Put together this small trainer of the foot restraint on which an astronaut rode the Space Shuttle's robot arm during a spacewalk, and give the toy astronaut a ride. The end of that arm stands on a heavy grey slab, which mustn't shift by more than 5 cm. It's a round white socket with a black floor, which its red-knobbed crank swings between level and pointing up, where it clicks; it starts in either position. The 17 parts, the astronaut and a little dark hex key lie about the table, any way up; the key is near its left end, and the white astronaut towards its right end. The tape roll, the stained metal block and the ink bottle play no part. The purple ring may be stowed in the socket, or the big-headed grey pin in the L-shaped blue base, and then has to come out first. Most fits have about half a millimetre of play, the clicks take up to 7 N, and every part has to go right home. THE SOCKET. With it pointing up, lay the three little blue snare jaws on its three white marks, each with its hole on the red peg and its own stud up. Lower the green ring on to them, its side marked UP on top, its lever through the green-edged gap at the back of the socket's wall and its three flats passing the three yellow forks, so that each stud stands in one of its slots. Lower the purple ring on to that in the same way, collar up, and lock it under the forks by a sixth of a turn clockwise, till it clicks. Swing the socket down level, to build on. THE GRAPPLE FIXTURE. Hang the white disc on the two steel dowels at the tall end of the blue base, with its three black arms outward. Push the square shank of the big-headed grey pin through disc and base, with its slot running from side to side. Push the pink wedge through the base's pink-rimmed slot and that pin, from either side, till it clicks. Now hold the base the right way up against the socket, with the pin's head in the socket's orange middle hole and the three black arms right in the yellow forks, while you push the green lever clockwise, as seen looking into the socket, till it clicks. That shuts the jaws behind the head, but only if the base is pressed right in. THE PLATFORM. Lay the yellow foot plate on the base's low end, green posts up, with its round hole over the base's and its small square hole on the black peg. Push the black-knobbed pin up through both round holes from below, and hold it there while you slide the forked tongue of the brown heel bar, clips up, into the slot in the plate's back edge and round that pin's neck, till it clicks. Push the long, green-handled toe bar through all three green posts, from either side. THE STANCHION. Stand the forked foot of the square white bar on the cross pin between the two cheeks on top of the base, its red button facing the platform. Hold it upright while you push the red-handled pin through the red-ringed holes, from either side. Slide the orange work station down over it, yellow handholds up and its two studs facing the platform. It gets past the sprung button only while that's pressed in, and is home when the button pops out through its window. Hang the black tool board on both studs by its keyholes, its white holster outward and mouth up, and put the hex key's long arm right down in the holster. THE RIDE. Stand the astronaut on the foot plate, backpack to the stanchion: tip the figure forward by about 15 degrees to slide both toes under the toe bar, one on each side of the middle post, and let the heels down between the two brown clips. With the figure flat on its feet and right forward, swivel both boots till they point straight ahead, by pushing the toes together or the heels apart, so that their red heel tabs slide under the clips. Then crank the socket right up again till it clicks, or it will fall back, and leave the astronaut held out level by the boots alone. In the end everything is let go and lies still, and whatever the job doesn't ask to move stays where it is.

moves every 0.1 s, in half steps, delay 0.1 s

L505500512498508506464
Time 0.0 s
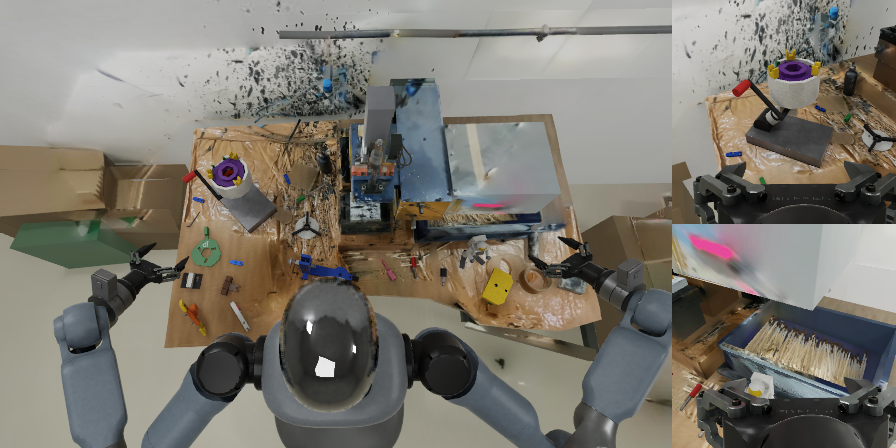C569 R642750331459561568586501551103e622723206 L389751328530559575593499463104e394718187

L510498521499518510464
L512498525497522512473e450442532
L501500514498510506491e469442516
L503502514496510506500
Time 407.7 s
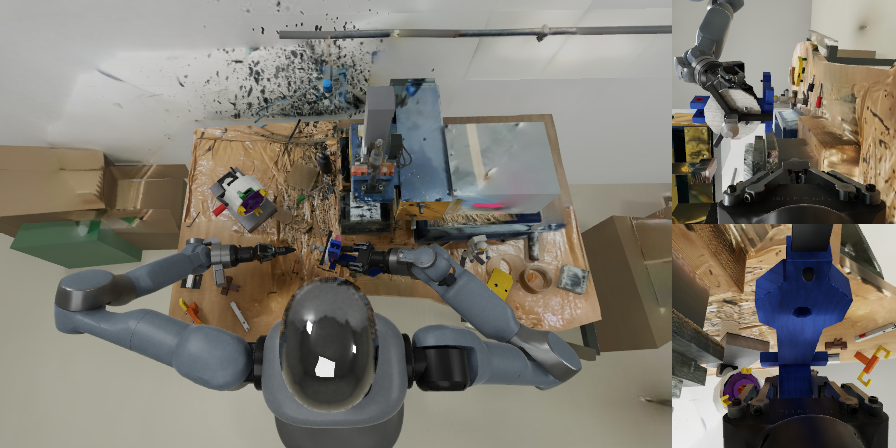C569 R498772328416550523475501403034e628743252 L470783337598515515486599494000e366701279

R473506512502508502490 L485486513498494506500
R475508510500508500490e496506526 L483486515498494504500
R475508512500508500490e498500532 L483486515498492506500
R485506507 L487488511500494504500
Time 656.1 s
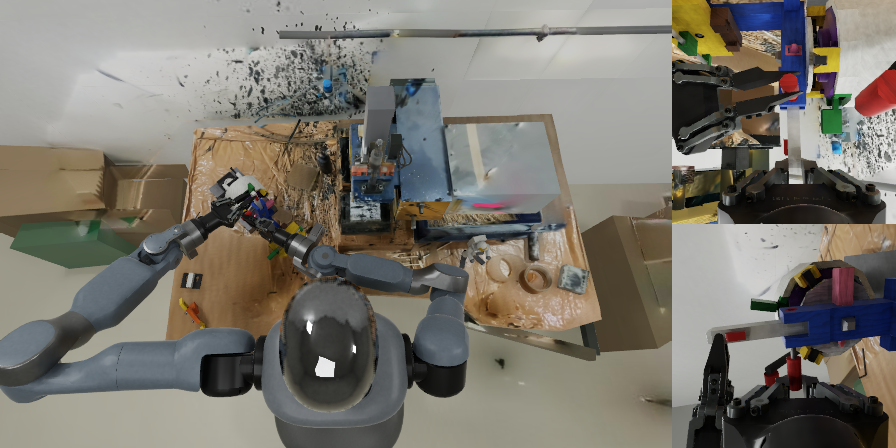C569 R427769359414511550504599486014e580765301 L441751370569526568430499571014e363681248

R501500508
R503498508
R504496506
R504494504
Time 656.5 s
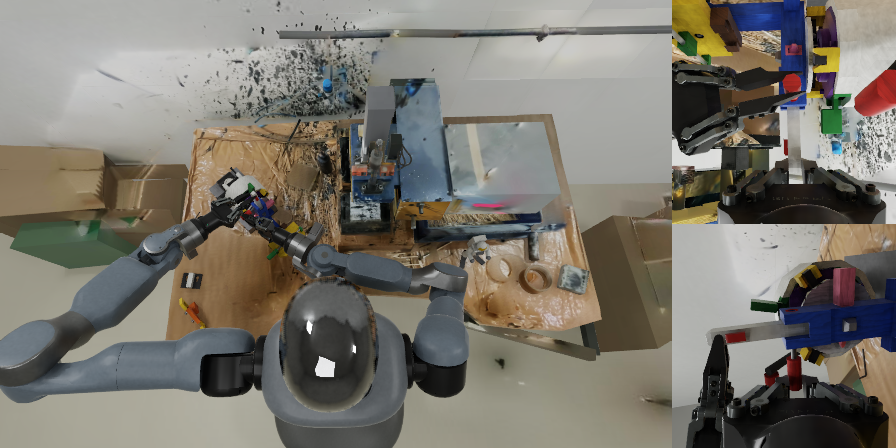C569 R427768359414511549504599485014e580765302 L441751370568526568430499571014e363681248

R508494503
R510492501
R510494501
R510496501
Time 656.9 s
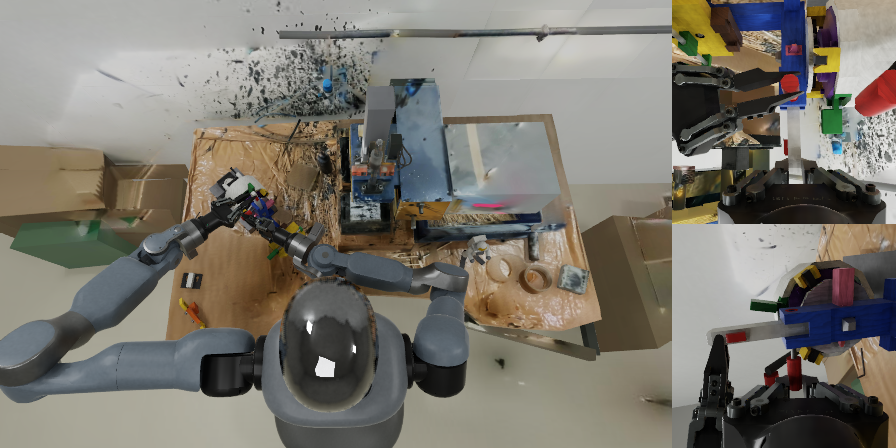C569 R428769359414512549505599485014e581765302 L441751370569526568430499571014e363681248

R508498499
R506502500
R504504500
R502506502
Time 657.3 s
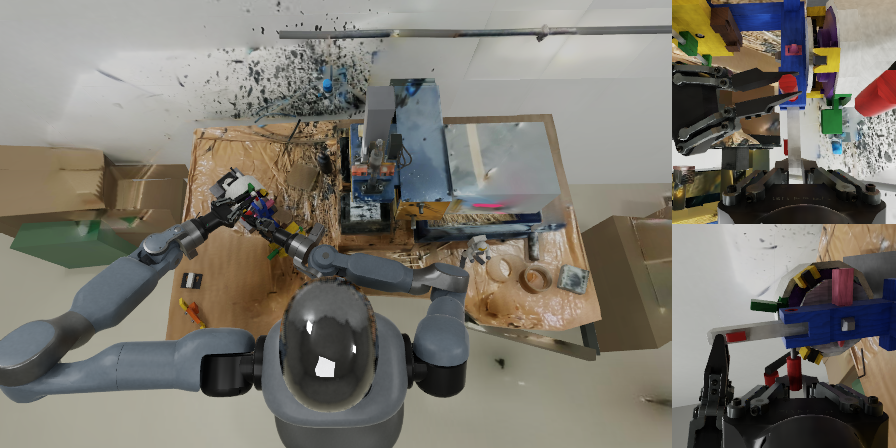C569 R428769359414511550504599485014e581765301 L441751370569526568430499571014e363681248

R500502502
R500498504
hold
hold
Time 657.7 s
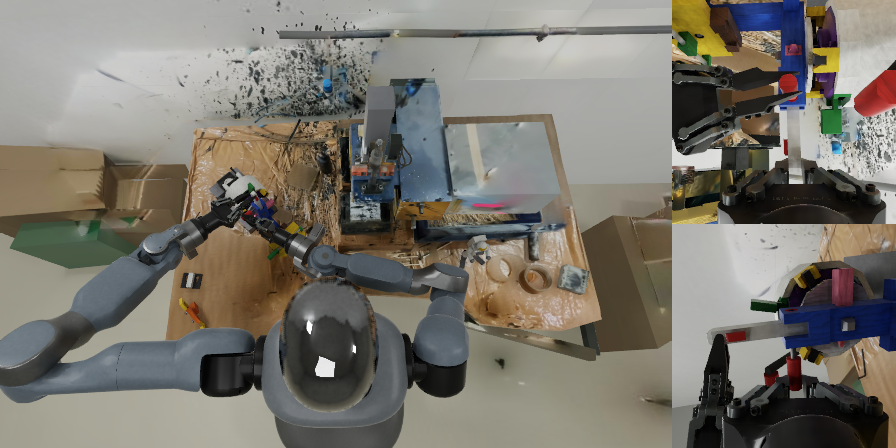C569 R428769359414511550504599485014e581765301 L441751370568526568430499571014e363681248

hold
hold
R500500500
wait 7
R502500502
R504500504
R506500506
R509500507
R509500511
R507502515
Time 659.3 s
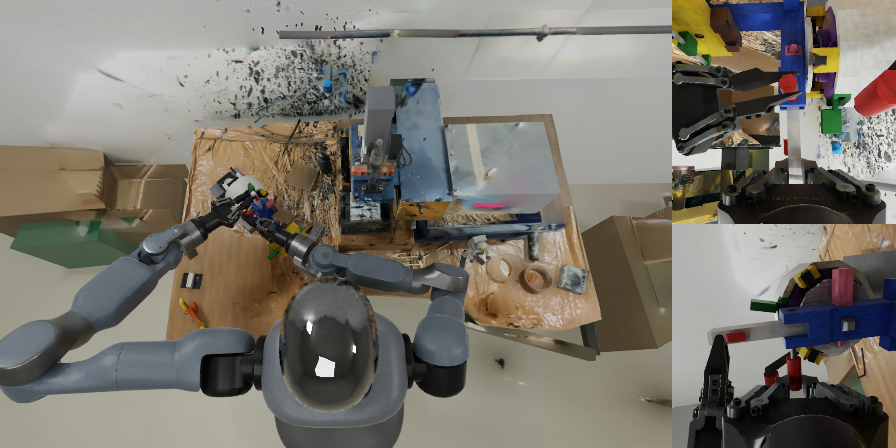C569 R428769359414511549504599485014e581765301 L441751370568526568430499571014e363681248

R508502519
R510502521502502498490
R514502521502504498490
R516502521502506498490
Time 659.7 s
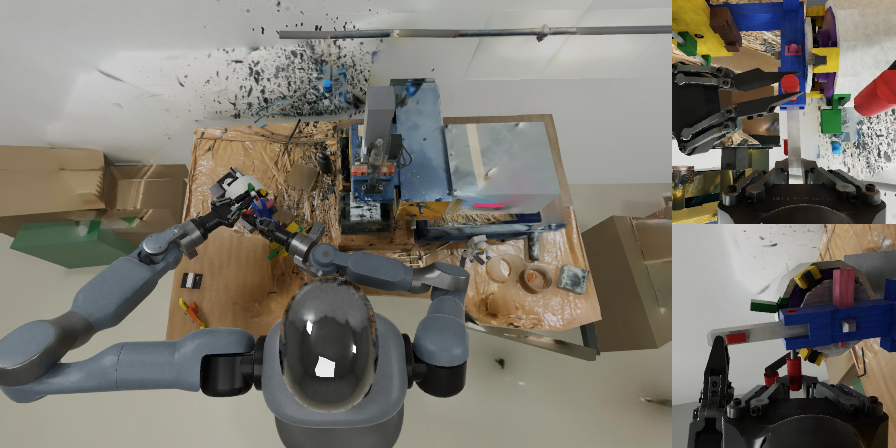C569 R428769359413511548504599485014e581764302 L441751370568526568430499571014e363681248

R515502519502506498490
R514502519
R514502519
R515502519
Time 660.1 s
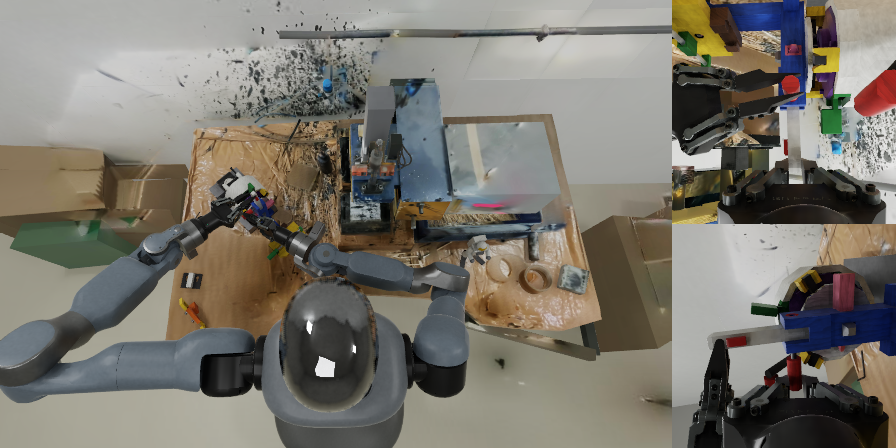C569 R428769360414511549505599485014e581764302 L441751370568526568430499571014e363681248

R518502523
R518502525500502500490
R516502531
R515502535502506498490
R515502535504508496490
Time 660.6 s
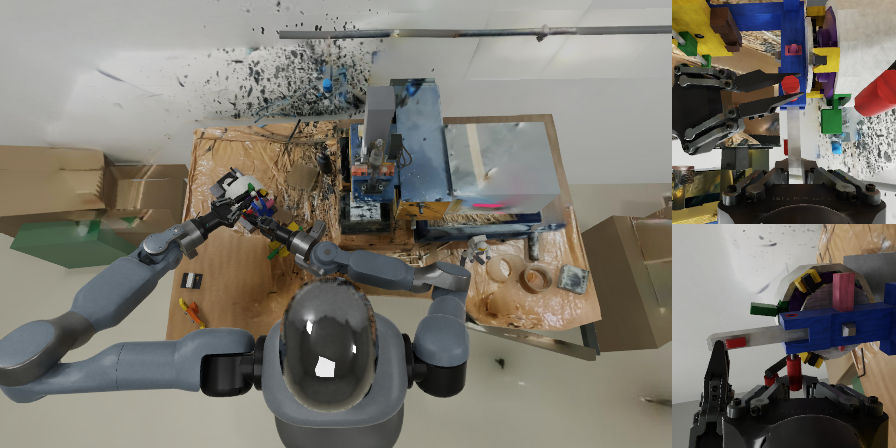C569 R428769360413511547505599485015e582764302 L441751370568526568430499571014e363681248

R517502535504508496490
R514502531502506498490
R512502523
R512502521
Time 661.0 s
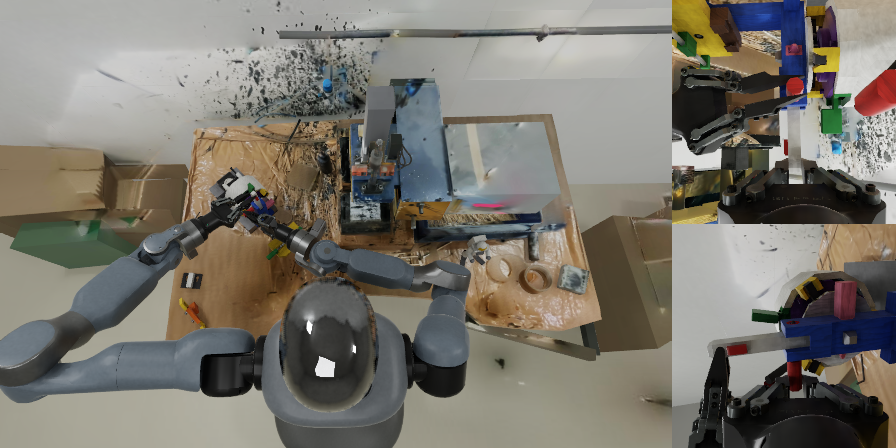C569 R429769362414512549506599486014e581764303 L441751370568526568430499571014e363681248

R512502521
R512502521
R512502521
R512502521
R512502521
R514502521 L500500502500500500514
R514500519 L500500502500500500508
R515500519 L498500500500500500506
R514500519
R514502519
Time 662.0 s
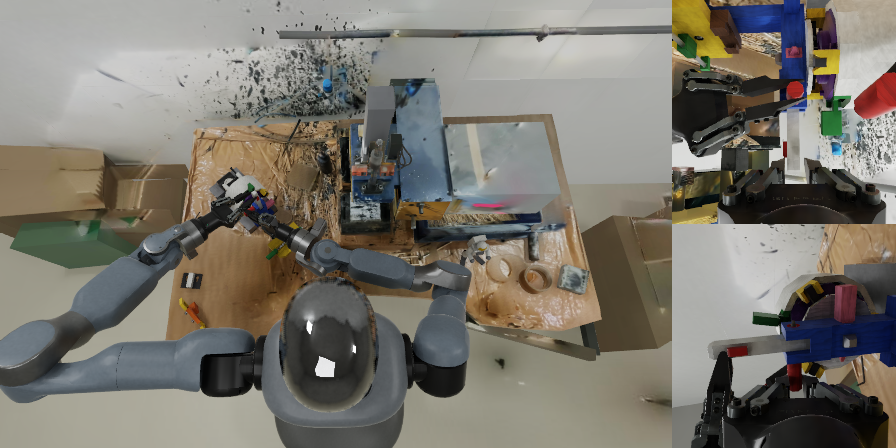C569 R430769363414512549506599486014e582763303 L441752370568526568430499571022e363681248

R500500500500500500490 L500500500
hold
hold
hold
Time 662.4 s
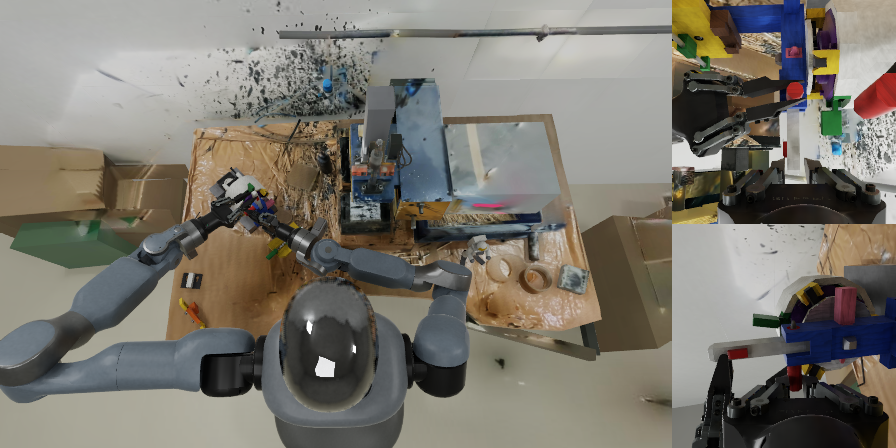C569 R430769363414512549506599486014e582763303 L441752370568526568430499571022e363681248

R500500502500500500514
R500500502500500500507
R500500502500500500505
R498498494
R498498494
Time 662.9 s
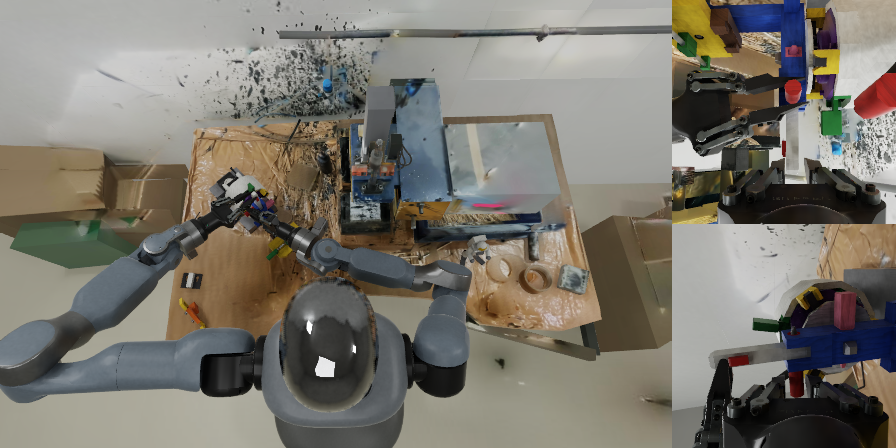C569 R430769364414512550506599486022e582763303 L441752370568526568430500571022e363681249

R498500496
R500500496
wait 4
R508500495 L489498493498498500500
R517498491 L481494487
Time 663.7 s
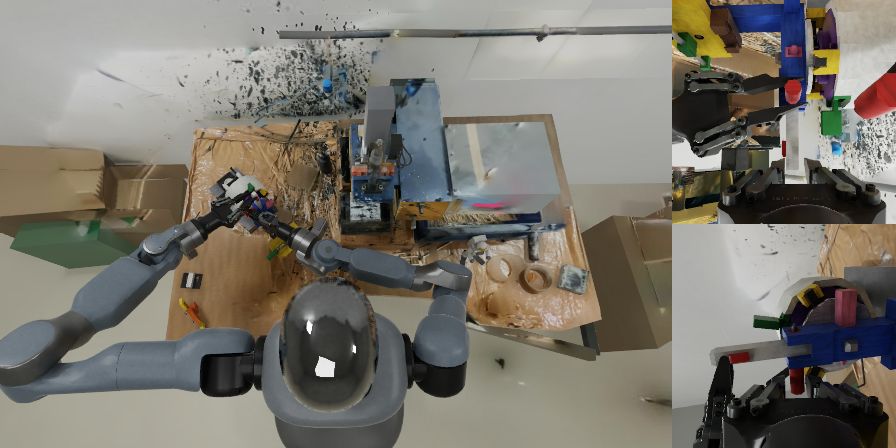C569 R430768363414512550506599486022e583763302 L441752370568526568429500571022e364680248

R521498486 L479492484496498500500
R521498484 L481490483496496500500
R521496484 L481488483
R521496486 L481490481498498498500
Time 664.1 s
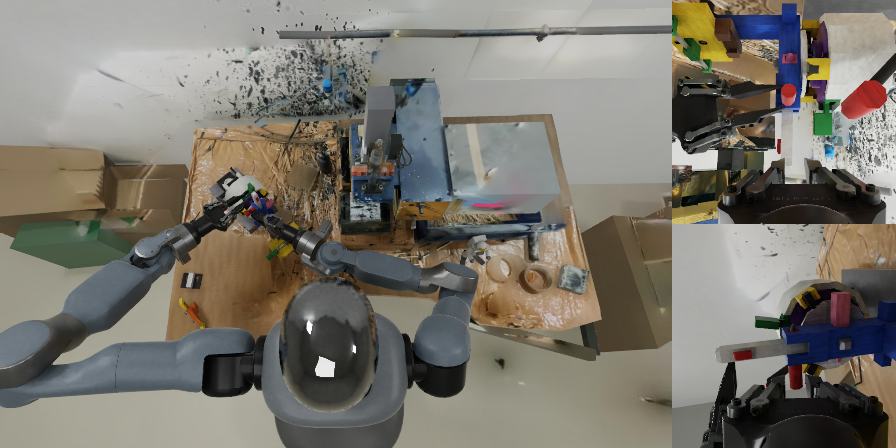C569 R435768361414512550506599486022e587763301 L435751366566528569427501569022e366672247

R519496486 L479490484498496498500
R512498493 L477494490494492498500e508480479
R504498496 L476496496488488499500e508482475
Re497506492 L474494500488486497500
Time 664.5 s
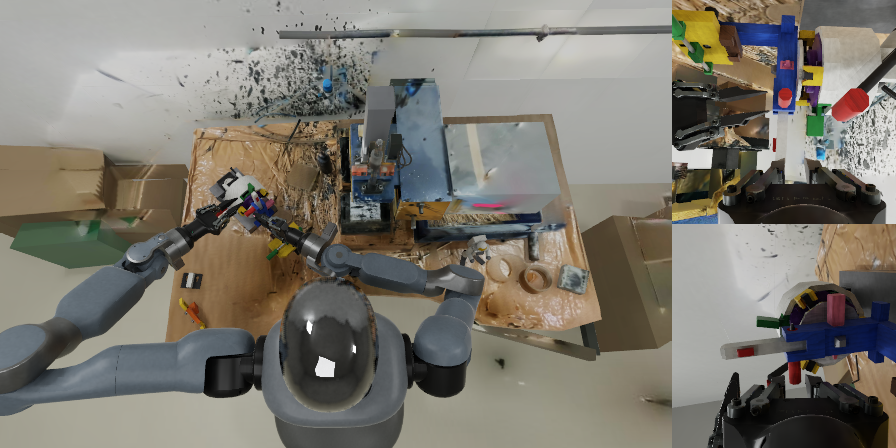C569 R437768359414512550506599486022e590762299 L431750364563531571424505565022e368667245

L480494500490488499500
L480500496490488499500
L478500496490486499500
L474504496488484499500
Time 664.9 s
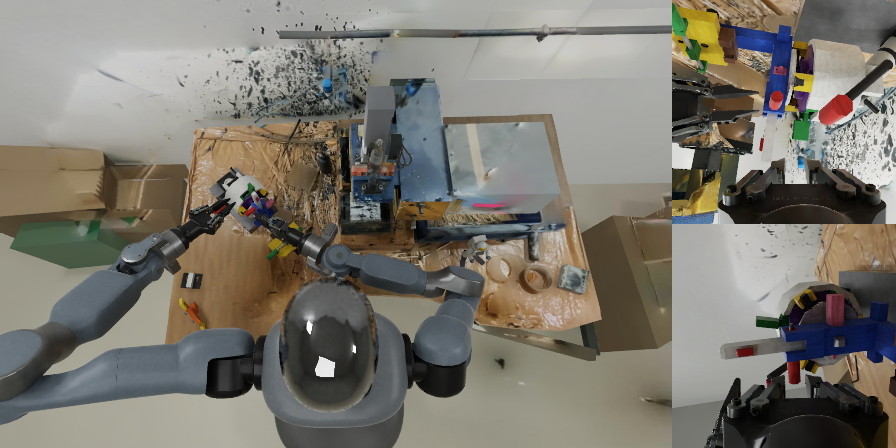C569 R437768359414512550506599486022e590763298 L425750364556536575418511556022e370662242

L480502496488486499500
L479504492488488499500
L477506490490488499500
L475506492490488499500
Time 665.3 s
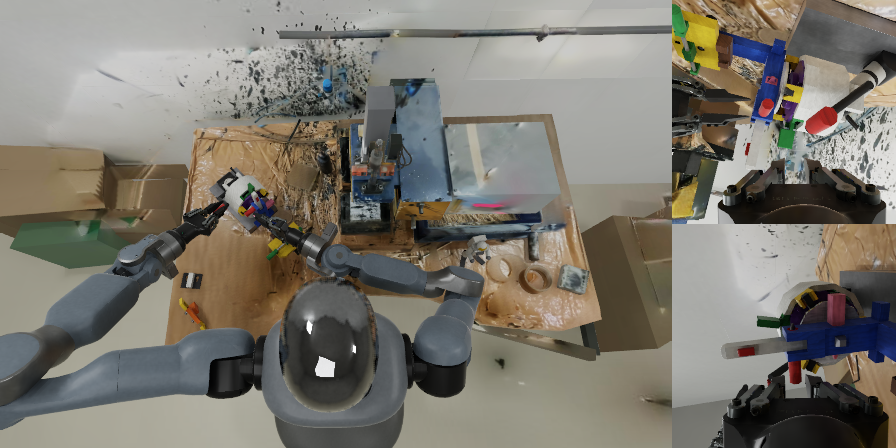C569 R437768359414512550506599486022e590763298 L420752363549542577413516546022e373657241

L477506492488486499500
L488502495492492501500
L491504491494494500500
L483506489492490499500
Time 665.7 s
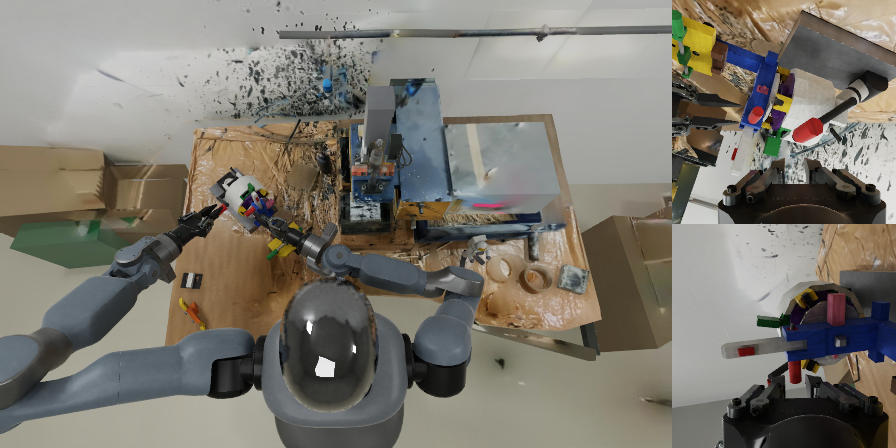C569 R437768359414512550506599486022e590763298 L415754361542548577409519538022e375653239

L477508486488488499500
L479508488488488501500
L485504491492490501500
L489506489494492498500
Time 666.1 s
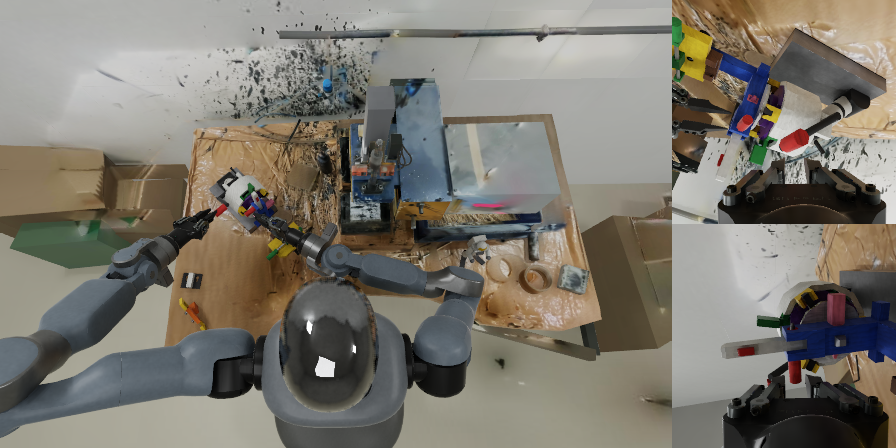C569 R437768359414512550506599486022e590763298 L410756359536554576407522529022e377650238

L483508485492490499500
L481510483490488501500
L483508483490490501500
L487508485490492501500
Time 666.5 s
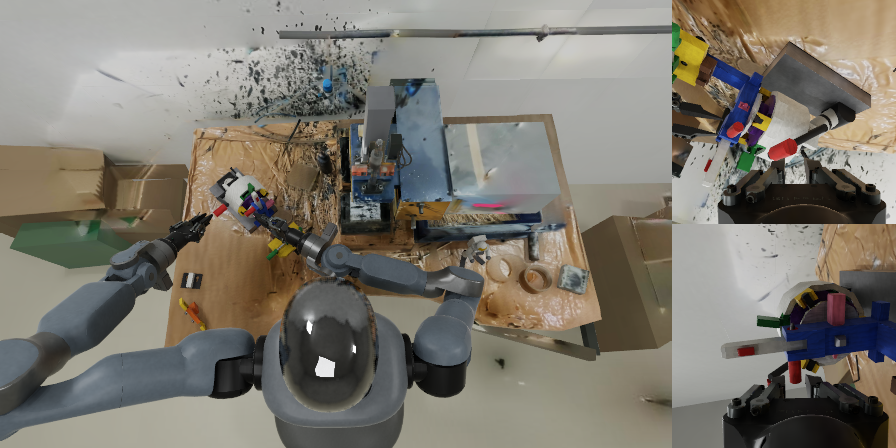C569 R437768359414512550506599486022e590763298 L407758356530558575405523520022e379647238

L483510485490490501500
L485510483490490501500
L486512479490490499500
L484512479490490499500
